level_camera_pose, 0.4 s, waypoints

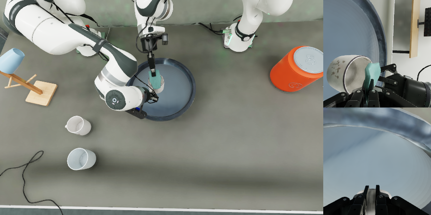R -93 783 362, 24 86 45, -89 0 45, 15. L -75 705 434, 12 54 -83, 5 -84 -54, 7. Camera 936, -5 94 34, 100 5 0
R477696341524586545411500545015 L481676358512554417505416446007

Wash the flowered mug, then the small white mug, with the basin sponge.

R477696341523586546411500545000 L482676359512554417505416446000
